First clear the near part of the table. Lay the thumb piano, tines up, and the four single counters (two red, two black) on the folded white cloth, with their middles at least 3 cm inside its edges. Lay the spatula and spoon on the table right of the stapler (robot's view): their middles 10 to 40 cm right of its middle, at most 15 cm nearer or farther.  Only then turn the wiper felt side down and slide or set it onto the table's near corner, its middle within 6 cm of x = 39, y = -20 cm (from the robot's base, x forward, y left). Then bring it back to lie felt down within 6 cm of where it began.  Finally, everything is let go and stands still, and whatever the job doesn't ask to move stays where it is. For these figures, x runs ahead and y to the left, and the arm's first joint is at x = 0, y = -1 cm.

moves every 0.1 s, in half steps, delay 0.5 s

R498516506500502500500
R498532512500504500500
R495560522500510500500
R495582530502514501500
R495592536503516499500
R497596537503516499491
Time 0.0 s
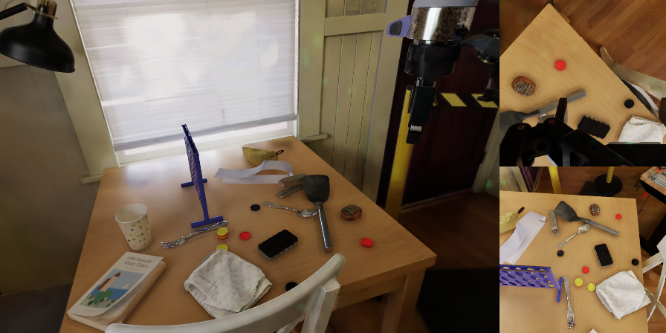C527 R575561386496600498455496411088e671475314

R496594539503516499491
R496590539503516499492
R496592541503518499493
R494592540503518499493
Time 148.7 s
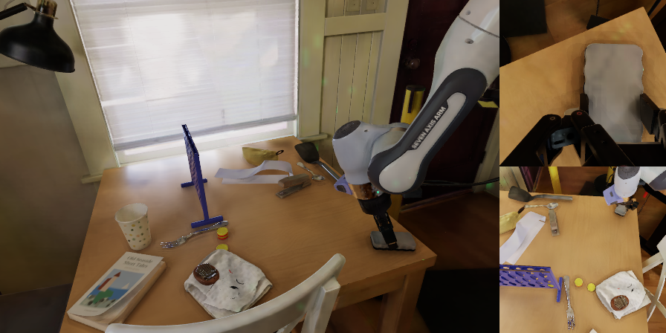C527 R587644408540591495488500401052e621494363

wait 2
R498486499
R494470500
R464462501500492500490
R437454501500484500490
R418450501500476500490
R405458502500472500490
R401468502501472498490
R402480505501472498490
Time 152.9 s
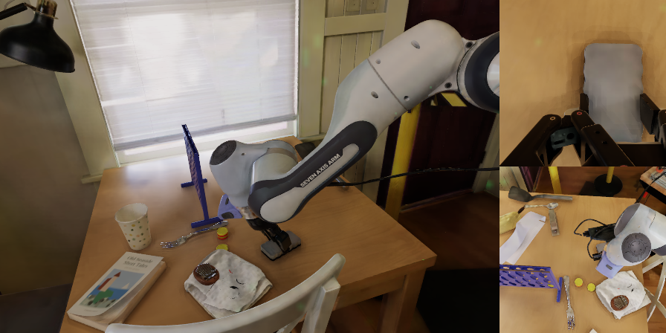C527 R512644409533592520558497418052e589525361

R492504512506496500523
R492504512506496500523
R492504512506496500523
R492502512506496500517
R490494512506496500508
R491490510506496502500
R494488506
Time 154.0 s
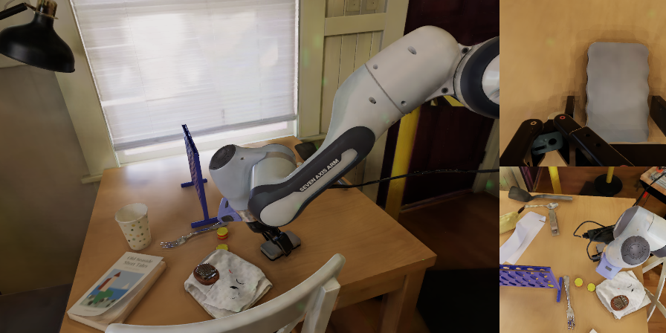C527 R511646410533592522559498419075e588527361

R505496497
R505478497
R505462497
R511420493497500501500
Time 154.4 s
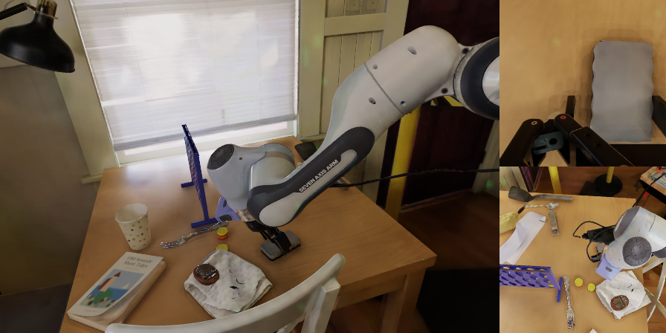C527 R511645411533591524560500420074e588527361

R519386487
R541366471489500507507
R561360454481502513507
R587370437476502517513
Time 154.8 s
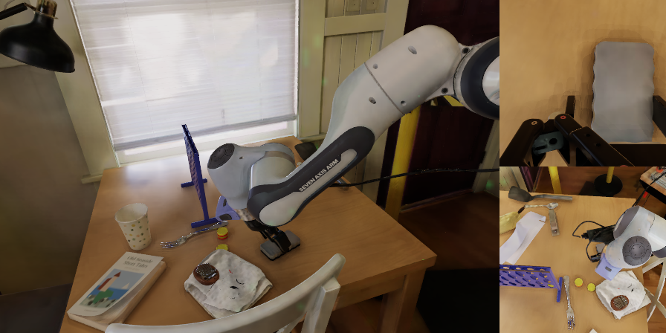C527 R510643412531592525560501420074e589524360

R604382430474500521506
R599412431478498518506
R589436436481498515500
R563466446487498508500
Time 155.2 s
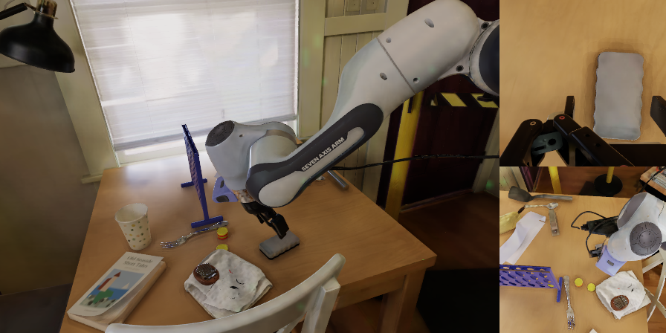C527 R511625411527593523559503420082e596512358

R537486457490498505500
R517498466491498503500
R507504473491498503500
R500502479491500503500
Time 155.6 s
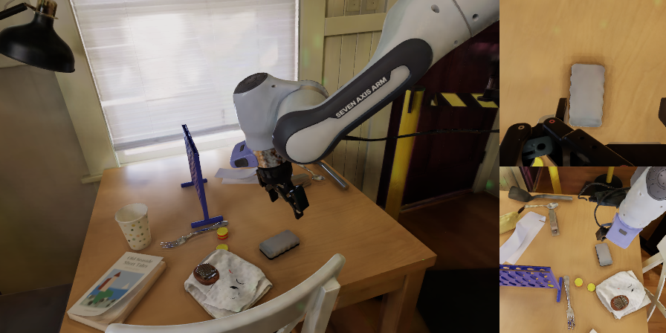C527 R521612406519597516559502419088e607498356

R499500483492500504500
R500498487493500502500
R501496492
R501496496
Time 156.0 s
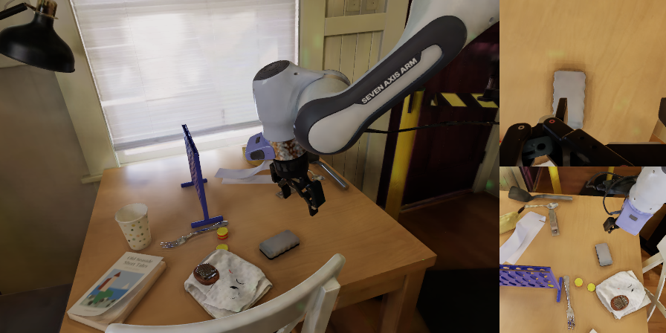C527 R525610403518597515559502419087e613492353

hold
hold
hold
hold
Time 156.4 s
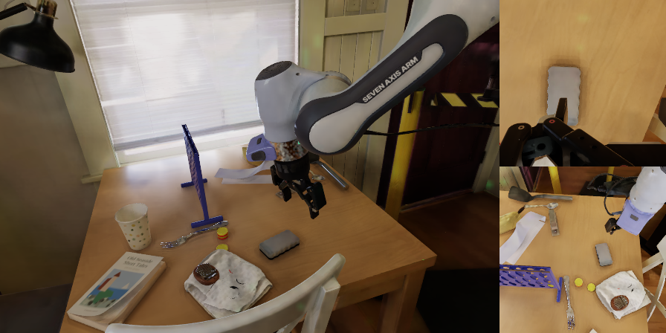C527 R525610401517598512559500419087e613492353

hold
hold
hold
hold
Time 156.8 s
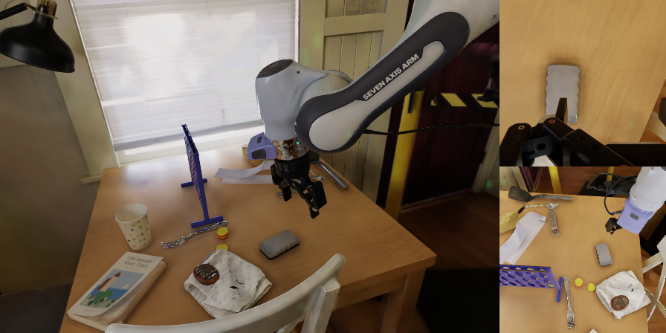C527 R525610401517598512559499419088e614492353

hold
hold
hold
hold
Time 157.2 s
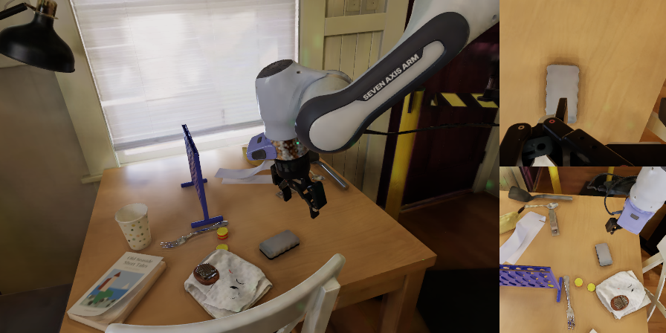C527 R525610401517598512559499419088e614492353

hold
hold
hold
hold
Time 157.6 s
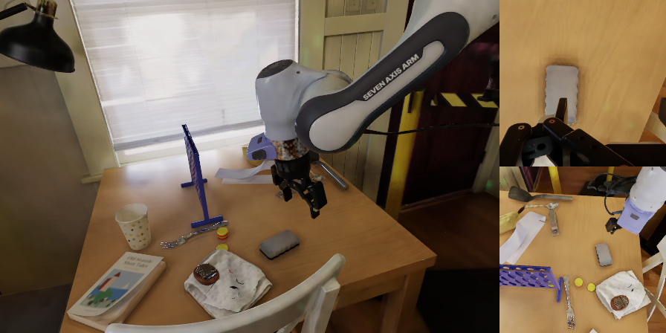C527 R526610401517598512559499419088e614492353

done
